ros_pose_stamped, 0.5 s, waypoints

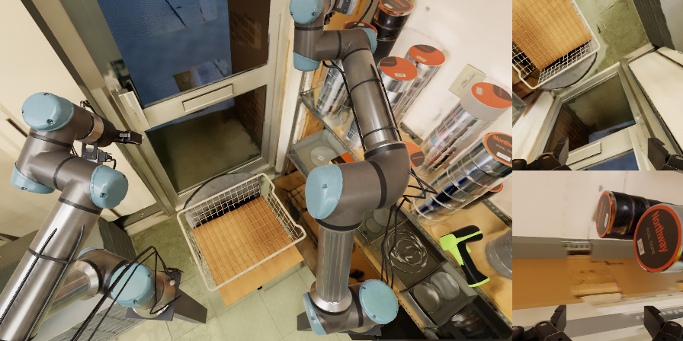R 819 -202 555, 86 -42 -29, -27 13 -96, 87. L 369 427 314, 47 1 -88, -3 100 0, 88. Camera -119 11 966, 54 1 -84, 6 -100 2
right_pose: {position: {x: 0.8186, y: -0.2020, z: 0.5548}, orientation: {x: -0.428, y: 0.681, z: -0.504, w: 0.315}}
right_gripper: {position: 0.0866}
left_pose: {position: {x: 0.3690, y: 0.4273, z: 0.3140}, orientation: {x: -0.013, y: 0.970, z: 0.004, w: 0.241}}
left_gripper: {position: 0.0876}

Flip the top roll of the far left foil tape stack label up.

right_pose: {position: {x: 0.8070, y: -0.1961, z: 0.5605}, orientation: {x: -0.435, y: 0.696, z: -0.484, w: 0.304}}
right_gripper: {position: 0.0873}
